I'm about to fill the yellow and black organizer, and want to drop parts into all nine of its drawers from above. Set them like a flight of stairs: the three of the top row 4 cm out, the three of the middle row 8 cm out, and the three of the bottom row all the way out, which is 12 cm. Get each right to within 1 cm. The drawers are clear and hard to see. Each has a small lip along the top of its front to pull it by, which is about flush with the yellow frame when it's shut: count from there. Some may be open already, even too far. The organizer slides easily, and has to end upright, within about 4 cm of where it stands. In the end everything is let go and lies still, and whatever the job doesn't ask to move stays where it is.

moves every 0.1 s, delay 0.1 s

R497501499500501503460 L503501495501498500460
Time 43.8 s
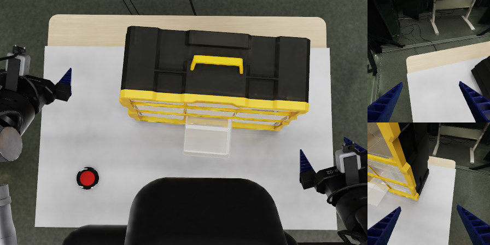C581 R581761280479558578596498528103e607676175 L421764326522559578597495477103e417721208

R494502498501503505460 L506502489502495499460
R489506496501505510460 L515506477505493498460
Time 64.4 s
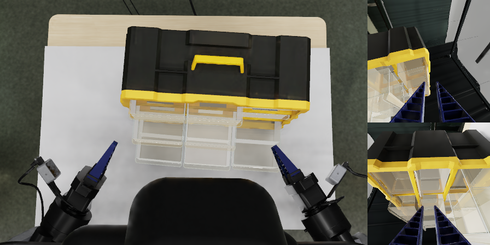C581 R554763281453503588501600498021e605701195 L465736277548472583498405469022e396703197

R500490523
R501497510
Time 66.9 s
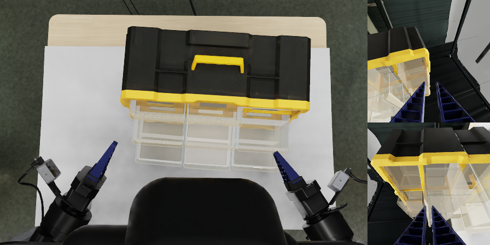C581 R554759275452500588500600500011e605698191 L465736277548472583498405469022e396703197

hold
R500500499500500500514
R500500498500500500511
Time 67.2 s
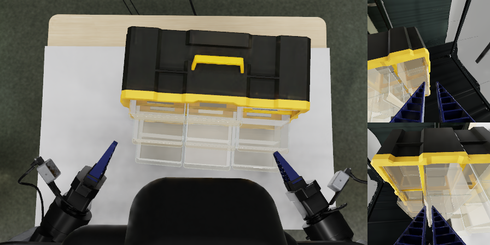C581 R554759275452500588500600500012e605698191 L465736277548472583498405469022e396703197

R500501490500500500508
R499501483
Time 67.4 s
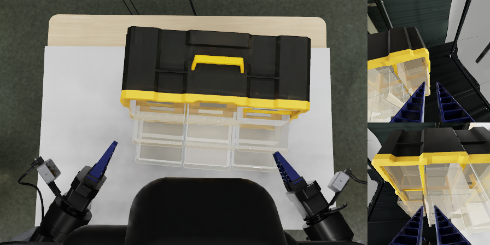C581 R554759274452500588500600500021e605698191 L465736277548472583498405469022e396703197

R498498467500500500500
R498494455501500500500
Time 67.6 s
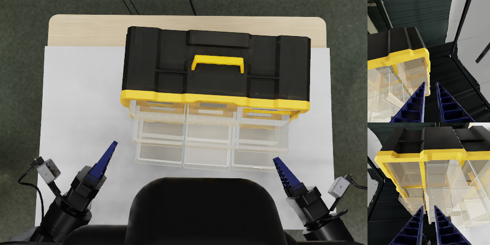C581 R554758270452499588500600501021e605697189 L465736277548472583498405469022e396703197

R499488464503500500500
R501483480505500500500
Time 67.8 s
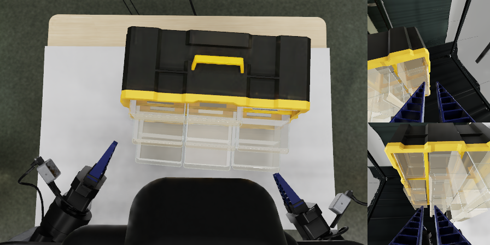C581 R553756261452498588500600502021e604695185 L465736277548472583498405469022e396703197

R503477505509500500500
R505475523511500499500
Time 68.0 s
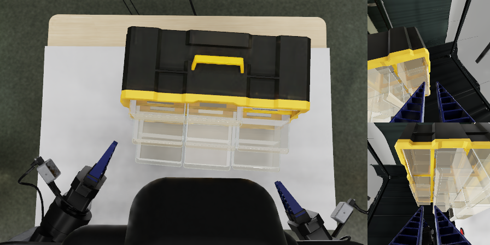C581 R554752259453494588500600507021e604694184 L465736277548472583498405469022e396703197

R505473543513500499500
R505475553514500499500
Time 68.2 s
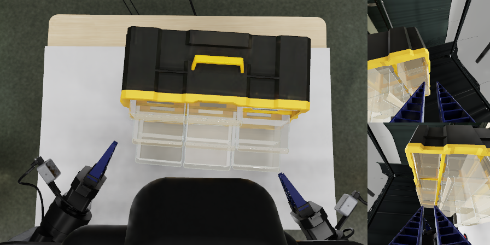C581 R555747265452487587501599515021e605694186 L465736277548472583498405469022e396703197

R505479555514500500500
R505485552513500500500
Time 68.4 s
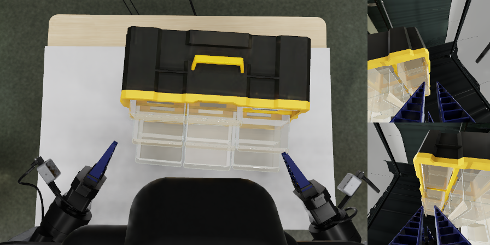C581 R556742276452479585501597525021e605698191 L465736277548472583498405469022e396703197

R503489538510500499500
R502492524507500499500
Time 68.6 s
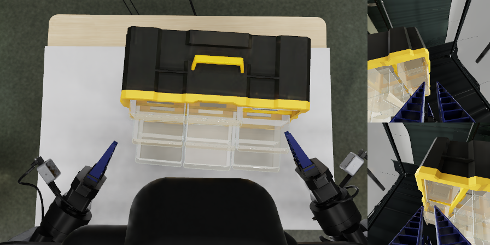C581 R557739286452471583501594533021e605702196 L465736277548472583498405469022e396703197

R501497510
R500499503
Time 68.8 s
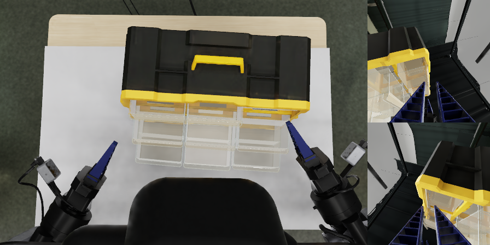C581 R557738289452468582502593537021e604704199 L465736277548472583498405469022e396703197

hold
hold
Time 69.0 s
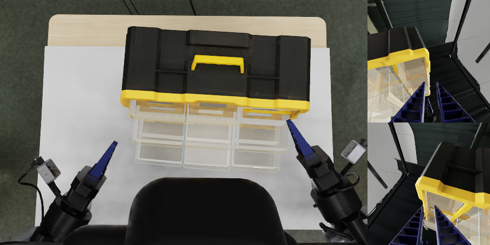C581 R557738290452468582502593537021e604704200 L465736277548472583498405469022e396703197

R500497506
R500495512
R501493514
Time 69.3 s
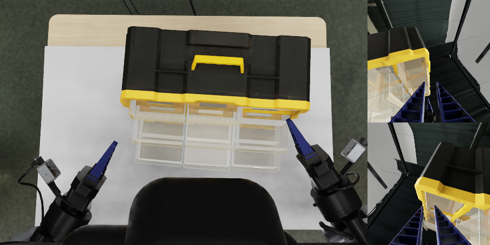C581 R557738291452468582502593537021e604704200 L465736277548472583498405469022e396703197

R501494511
R500497506500500500478
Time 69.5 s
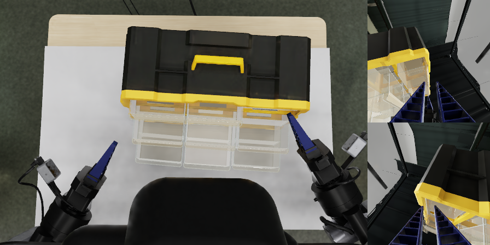C581 R557736294452468582502593537021e605704201 L465736277548472583498405469022e396703197

R500499503500500500478
R500499501500500500491
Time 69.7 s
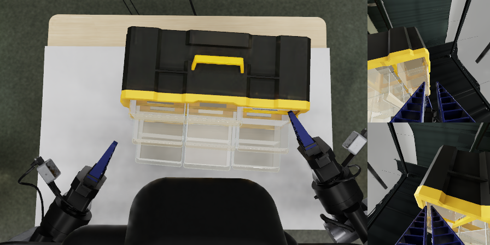C581 R557736294452468582502593537008e605704202 L465736277548472583498405469022e396703197

R500499501500500500493
R500499501500500500493
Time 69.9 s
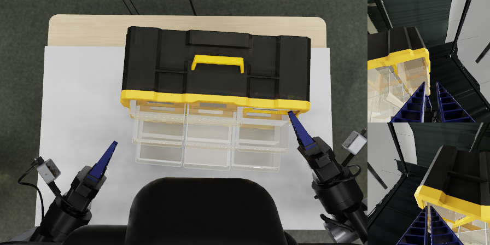C581 R557736294452468582502593537007e605703201 L465736277548472583498405469022e396703197

R500499501500500500493
R500499496
R500499491
R499500482
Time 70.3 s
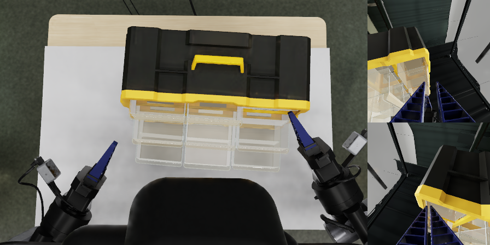C581 R557736294452469582502593537007e605703201 L465736277548472583498405469022e396703197

R499500475
R499499478
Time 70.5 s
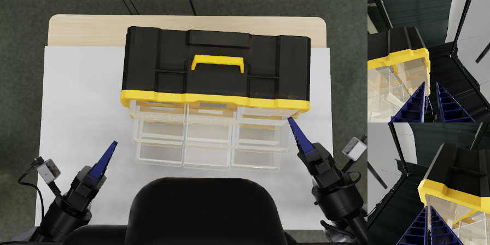C581 R557736290452468582502593537007e605702199 L465736277548472583498405469022e396703197

R499499485
R500500492
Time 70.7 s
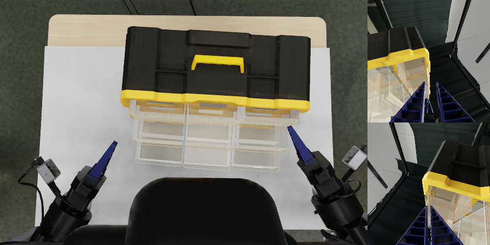C581 R557736286452469582502593537007e605701196 L465736277548472583498405469022e396703197

R500500497
hold
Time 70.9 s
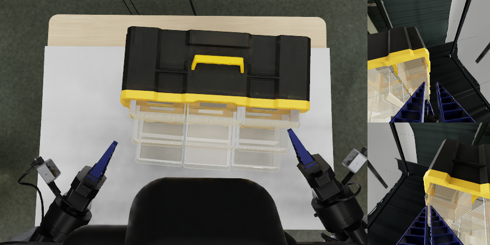C581 R557736285452469582502593537007e605701196 L465736277548472583498405469022e396703197

hold
R500499498500500500515
R500499498500500500515
